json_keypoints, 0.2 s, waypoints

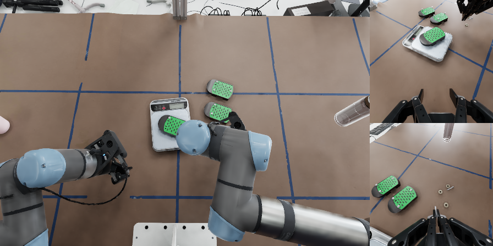R 377 -161 58, 19 -38 -91, -90 -43 -1, 6. L 319 175 55, 21 -31 -93, -82 -57 0, 71. Camera 192 -21 786, 33 -1 -94, 0 -100 1
{"right": {"points": [355.0, -115.1, 166.7, 389.4, -155.3, 58.1, 365.5, -166.5, 57.9]}, "left": {"points": [293.5, 211.4, 166.7, 281.8, 148.7, 55.3, 356.8, 200.6, 55.5]}}

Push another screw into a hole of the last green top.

{"right": {"points": [402.3, -61.3, 218.4, 414.1, -57.7, 98.6, 394.3, -60.1, 98.3]}}
